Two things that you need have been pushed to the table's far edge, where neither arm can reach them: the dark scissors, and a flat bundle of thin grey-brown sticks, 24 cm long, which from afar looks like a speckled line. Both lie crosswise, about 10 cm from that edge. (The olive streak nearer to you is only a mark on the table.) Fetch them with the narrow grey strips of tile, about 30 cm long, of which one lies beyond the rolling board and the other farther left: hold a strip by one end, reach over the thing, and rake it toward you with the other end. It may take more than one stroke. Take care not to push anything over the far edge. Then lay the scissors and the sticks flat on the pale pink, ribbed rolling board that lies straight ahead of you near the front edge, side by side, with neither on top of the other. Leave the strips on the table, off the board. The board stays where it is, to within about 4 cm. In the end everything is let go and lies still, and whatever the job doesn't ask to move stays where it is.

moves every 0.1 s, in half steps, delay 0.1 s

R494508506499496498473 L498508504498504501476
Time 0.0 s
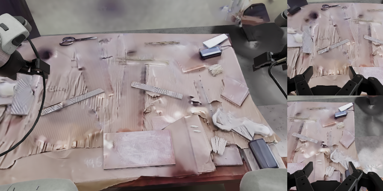C549 R591610371497586552600501505088e582568219 L410611362497587550600500506088e435567212

R488514511497494499473 L496516508498506501476
R473534525493486497475 L490536521494512502480
R461546536492478496486 L487550531492520503490
R449564549489470495500 L481572544488528503500
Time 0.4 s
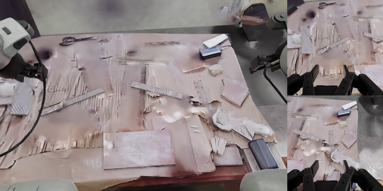C549 R586617375495588547599498515061e585563225 L408618365500589546600502497064e432562218

R443570555487466495500 L477580549486532504500
R441574559484466494500 L474586551484532506500
R440572562484466494500 L475584553486532504500
R439574560487466495500 L474584551486534504500
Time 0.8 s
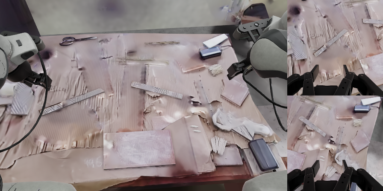C549 R576630384489592537593496537061e590551243 L404634373506593537597504475064e424550234

R438574558487464495500 L474586551485534503500
R440574557487464495500 L475586553485534503500
R441572559484466494500 L476586554486534504500
R443570558488468496500 L477580552491532501500
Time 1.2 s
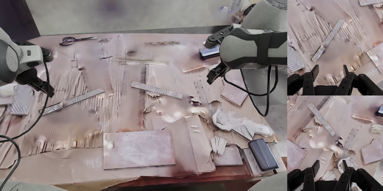C549 R563647396486596524580496560061e589542270 L399653382510597524587503451064e418542260

R441570556490468499500 L479574548496530498500
R448562552498472508500 L481560539504524492500
R453558548504476517500 L486552533510522486500
R457550541510480522500 L490542528517520482500
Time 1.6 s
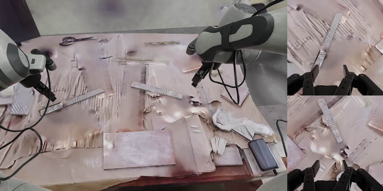C549 R551661406481597516564501577061e580541293 L395668391517597520575500434064e419541283

R460548537512482525500 L489538527520516479500
R460544537516484528500 L494532523522514478500
R461544536517486529500 L496530522523514477500
R461544536518486531500 L491528523523514477500
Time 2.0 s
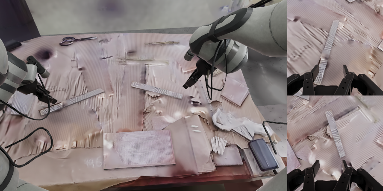C549 R542672414459589522552504585061e574545307 L394676396536588531566500425064e421545298

R461544538518484534500 L491530523523514477500
R459546542519484535500 L492532524524516474500
R459548542519484535500 L492534524525516473500
R456552542521484534500 L489536527527516472500
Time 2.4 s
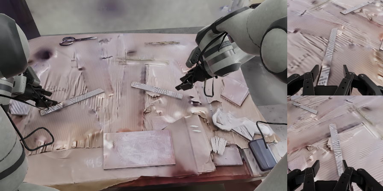C549 R534681422436572526541504591061e570552321 L392683400555573540557502418064e419552313

R455550545522482536500 L489536527528516474500
R462544540520486533500 L492532524523514477500
R469538533513488527500 L493524519519512482500
R478522522509492518500 L497512514514508488500
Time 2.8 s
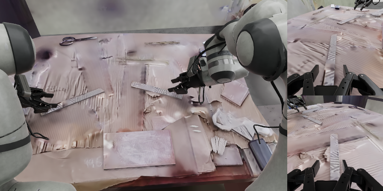C549 R526691429419552526530500595061e569563336 L391689404570555544549507413064e412562326

R484512516507494510500 L497508509507504493500
R494504506 L499504506
L501502504
hold
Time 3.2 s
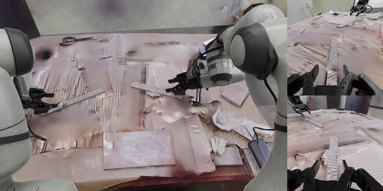C549 R524692431416548525527498596061e570567340 L391690405573552545548509412064e409566329

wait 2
R500506500 L500506500
R502512499 L501512502
R503526501 L504524502
R503534501 L504534502
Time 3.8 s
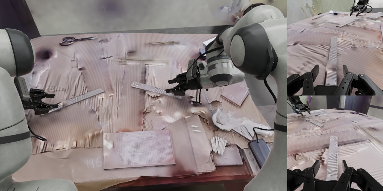C549 R524695430416548525527498596061e570568342 L391692405573552545548508413064e409567331

R504540502 L504540502
R503538501 L502540503502500499500
R502530503 L501530504
R499524503 L501524504
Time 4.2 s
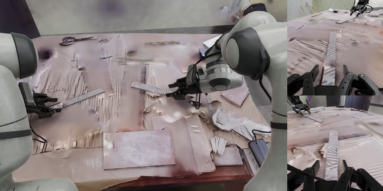C549 R525702430416548525527498596061e570572345 L392701405573551545548509413064e408571334

R499514503 L499512503
R500508500 L501508502
R501502502501502502460 L498502501500500500460
R498500501501502502460 L498500501500500500460e488496493
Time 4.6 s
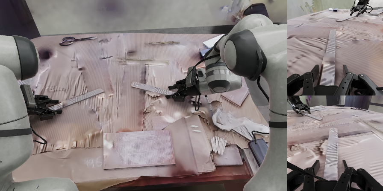C549 R525704431416548525528498596059e570574346 L392702405573551545548509413060e407573335

R499502498500500500460 L498500501500500500460e488496493
R499502498500498500460 L500500500500500500460
R500500500500500500463 L499498496500500500460
R500500500500500500468 L501498497500500500464
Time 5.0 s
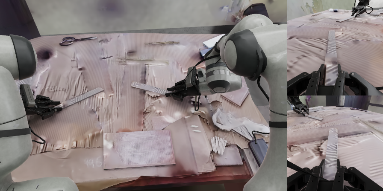C549 R525704430416548526528498596033e570574346 L392702405573551546548509413036e406573334

R500500500500500500468 L501498497500500500464
R500500500500500500468 L501498497500500500464
R500494500 L501492497
R500486500 L501484497
R500466500 L502464499
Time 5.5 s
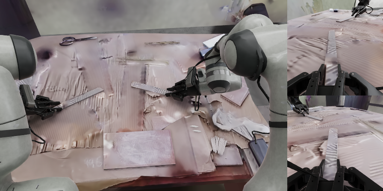C549 R525704431416548526528498596033e570574346 L392701405573551546548509413036e406572334

R501448497 L503450501
R501442497 L502444499e499460462
R501446497e493466471 L501446497e498462461
R499466498e491480480 L501462497
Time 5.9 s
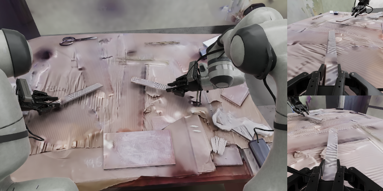C549 R525693431416548526528498596033e571568341 L392691405573551546548509413036e407566329

R498476497 L502476499
R498490497 L503494501
R502494499 L501496502
L500496500
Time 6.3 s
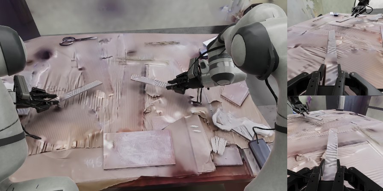C549 R525691431416548526528498596033e570566339 L392688405573551546548509413036e407563326

L500496500
hold
hold
hold
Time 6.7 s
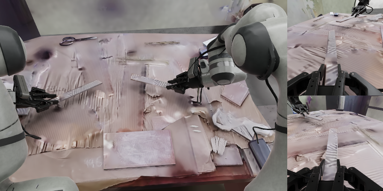C549 R525690431416548526528498596033e570566339 L392688405573551546548509413036e407563326

hold
R499500503 L499496506496498498490
R499498506499502498490 L498494511495496496490
R500496514496506498490 L495488525491490489490
R499494520498510497490 L493486533487484485490
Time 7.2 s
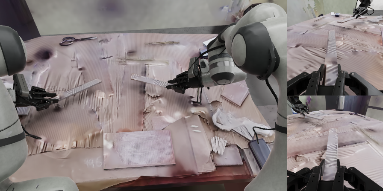C549 R525690432417549526530499595033e569565339 L391686407573550546552503415036e407564326

R496492529498514497490 L490484550482478481490
R496492534495516496490 L490482557479474476490
R496490544494518494490 L489478563478472474490
R496488551493522493490 L487478559478472474490
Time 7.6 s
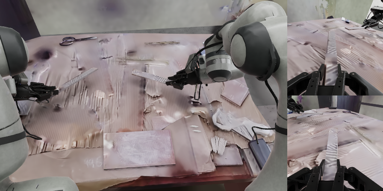C549 R525688438421552533540502592033e568565338 L390682418572545552565480427036e407565328

R495488554493524493490 L487478559477474477490
R495486554493524493490 L488478561477474477490
R497486557493526493490 L487478564477472477490
R497488557493526493490 L486480562478472474490
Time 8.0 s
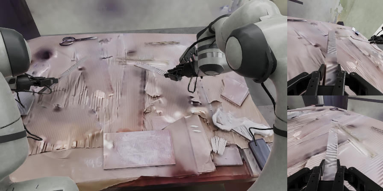C549 R525684449431558544556504583033e564565337 L387676430569542559572456447036e407567330

R495490557493526493490 L488480561476472475490
R495490557491524494490 L488480561477472477490
R497488557490524492490 L489478563477472477490
R497488557492524491490 L489478563478472474490e494508506
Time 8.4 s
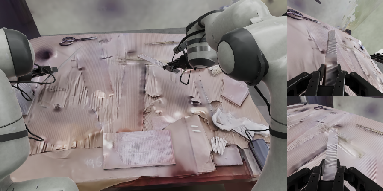C549 R524682461442564551570507571033e560568338 L385671442564541565571435472036e408568331

R497488557492526491490 L485480561476474475490e493510507
R496490555492526491490 L484478562477472477490
R499490556492524491490 L486478562477472477490
R497488557493524493490 L489480563477472477490
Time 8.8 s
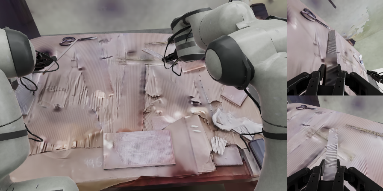C549 R524679471455569556581506558033e555572340 L382666453558541570562421495036e408570332

R497488557491524494490 L488482561476474475490
R499488556492524491490 L485478561478472474490
R497488557492524491490 L486480562479472476490
R497486557492526491490 L488480561477472477490
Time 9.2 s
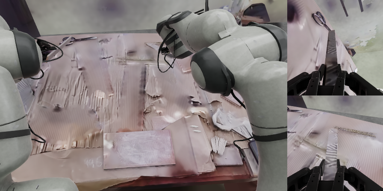C549 R524676482468574559590506542033e548579342 L380661465552544574544413521036e410572335

R497488557492526491490 L487480564476472475490
R499486556492524491490 L485480561474472476490
R498486554492522491490 L485480561476474478490
R500486553490522492490 L485480561477474477490
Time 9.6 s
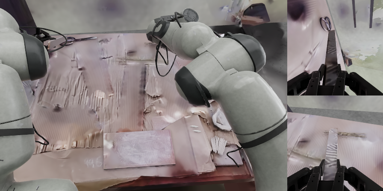C549 R523673493483579558597503525033e540590344 L378656477545548575521412544036e411577339

R498488547493520493490 L485480561476472475490
R496490541496516493490 L484482559476472475490
R495492532497512495490 L488482554481478482490
R496492527496510498490 L490486546483482485490
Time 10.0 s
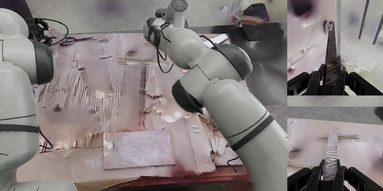C549 R524671502495583555599499510033e540602349 L376651490539554575493421561036e411584343

R496494519499506498490 L490496528488486489490
R496498512501504497490 L493496519494492494490
R496502505 L496500508
R494500502 L495502503
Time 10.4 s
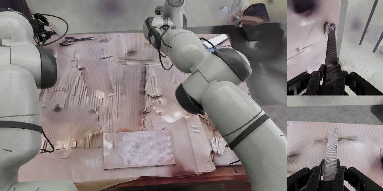C549 R524670504498584555600498506033e543607352 L375649494537556574484425565036e411589346

L497504502
L497504502
L497502502
L497502502
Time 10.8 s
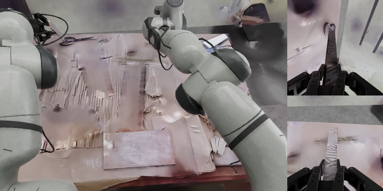C549 R523670504498584555600498507033e543607352 L375650494537556574484425565036e411590346

hold
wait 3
R501504502 L500504500
R503506501 L501508502
R504514502 L502520503502500499490
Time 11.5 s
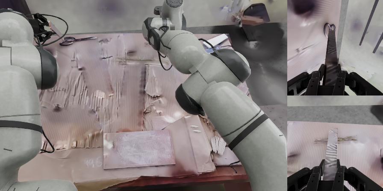C549 R523670504498584555600498506033e543608352 L374650494537556574484425565036e410590346

R507520503 L503526505
R507528503498498501490 L502532506504502499490
R508530504 L503528508
R507522503497498499490 L501520502
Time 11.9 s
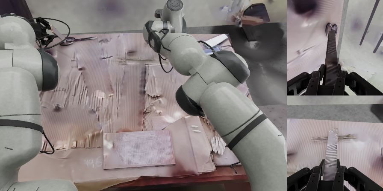C549 R525675504499584554600498507033e543610352 L375656495537555575484424564036e410593347

R504516499 L504512495
R502504489497498499490 L507504478
R505496482494498499490 L511500466497500499490
R508488468489500498490 L513496451493500500490
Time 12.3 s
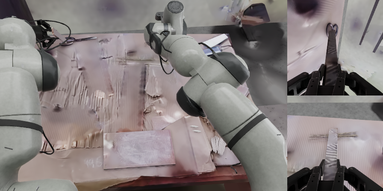C549 R526678503499585552600497507033e543609352 L376658493538554575484424563036e411590346

R508486458486500497490 L514494442492500498490
R513486451483498497490 L515496432490502499490
R515486447483498497490 L519498427490502499490
R514486445482498498490 L517498426490500499490
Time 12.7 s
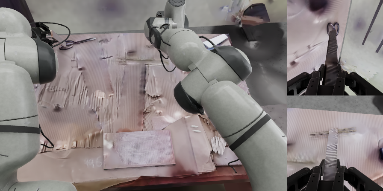C549 R528675496500590544600496508033e541603349 L378656483538558572483427567036e414580341

R514486445481498496490 L519498424493500500490
R512488446481498496490 L519500424493502500490
R513488448481498496490 L519498424494502499490
R514492445483498497490e502456482 L517498426
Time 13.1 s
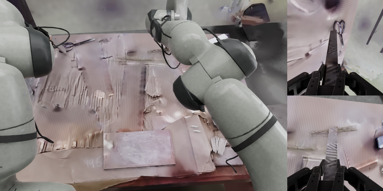C549 R531671484502595531599495510033e540594345 L382655467539561569483431571036e418567333

R513496443486500497490e499452477 L518502423497500499490
R508500461493500500490 L514502449e499466462
R506504459 L514502449e496468462
R511508449497498499490 L515502439
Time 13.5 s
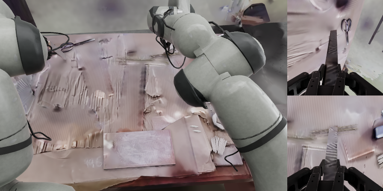C549 R533670477503597525599494510033e539587342 L384655456539562568482432571036e419560325

R510506450 L514504442
R506506448 L516500446
R509508446 L517504443
R510510450 L515504444
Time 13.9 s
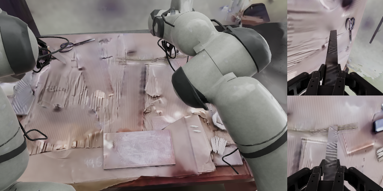C549 R535671466503597524599494510033e537579335 L387657444539562568483433572036e419554317

R508508444 L514498442
R511508444 L516502441
R510508450 L516506446
R505506446 L517500443
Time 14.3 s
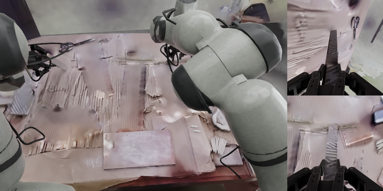C549 R537673456503597524599494510033e536572328 L389657433539562568482432572036e419549309

R506508445e514458464 L518502440
R509510448e517460467 L517506443501500502490
R505508446501498502490 L515500444
R506508445 L518502440
